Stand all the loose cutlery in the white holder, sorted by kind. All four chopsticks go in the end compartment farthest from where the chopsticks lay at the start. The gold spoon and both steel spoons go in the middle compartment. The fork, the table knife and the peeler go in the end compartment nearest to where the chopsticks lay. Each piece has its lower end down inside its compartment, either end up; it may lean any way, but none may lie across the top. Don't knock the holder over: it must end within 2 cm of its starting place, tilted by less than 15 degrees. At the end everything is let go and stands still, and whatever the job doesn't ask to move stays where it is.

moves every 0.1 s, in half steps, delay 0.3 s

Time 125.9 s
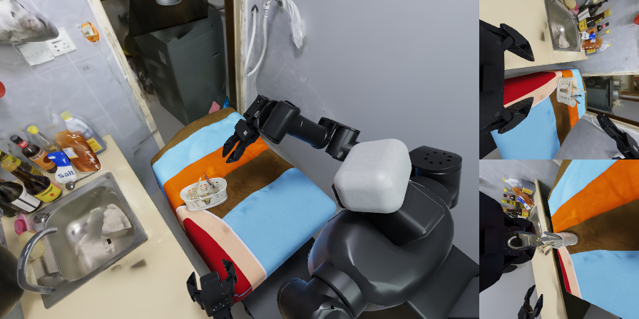C556 R488693378444575465543491410028e592670378 L476715289469560574593501538092e561675192

done
